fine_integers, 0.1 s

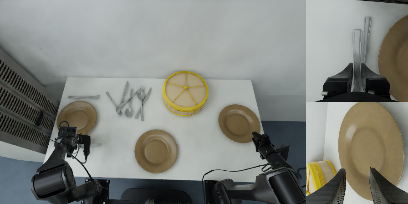R 247 -488 102, 81 10 -57, -54 -23 -81, 28. L 206 435 58, -2 31 -95, 100 7 0, 14. Camera 12 -1 990, 43 2 -90, 1 -100 -2
24708,-48845,10187,-18617,13994,-8771,2763,20628,43532,5813,-19725,-21124,-3168,1442

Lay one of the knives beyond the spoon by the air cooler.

24706,-48829,10162,-18623,13988,-8755,2830,19212,47547,6022,-20359,-20403,-3609,0
